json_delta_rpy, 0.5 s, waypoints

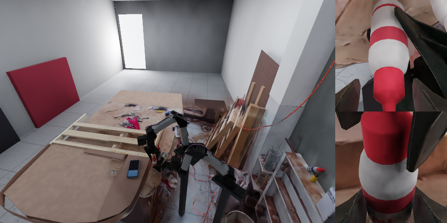R -280 310 42, -48 88 0, 88 48 1, 37. L -282 314 111, 1 -1 -100, 97 -23 1, 44. Camera -801 -405 1064, 59 63 -50, 73 -68 0

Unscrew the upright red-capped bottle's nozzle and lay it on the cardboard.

{"right": {"position": {"x": -0.1, "y": 0.0, "z": 0.0}, "rotation": {"roll": -0.1, "pitch": 0.2, "yaw": 0.1}, "grip": 0.00}, "left": {"position": {"x": 2.3, "y": -0.7, "z": -1.0}, "rotation": {"roll": -0.2, "pitch": -0.3, "yaw": 0.4}, "grip": 0.00}}
